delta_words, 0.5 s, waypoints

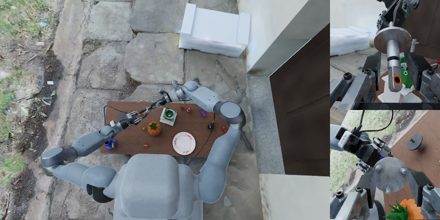R -101 1143 394, -87 40 -29, 12 74 66, 39. L -129 1164 370, 87 -3 49, 48 -11 -87, 31. Camera 1529, 0 95 31, 100 0 0

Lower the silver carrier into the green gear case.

R right 1 away 1 tipaway 0 close 11 L left 45 down 2 near 24 tipaway 0 open 1
